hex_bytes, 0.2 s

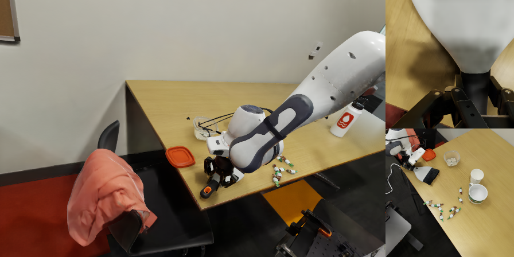R 271 645 603, 0 100 -1, 80 0 -60, 36. Camera 666, 16 56 81, 96 -28 0

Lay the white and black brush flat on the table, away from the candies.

800800800800800800517
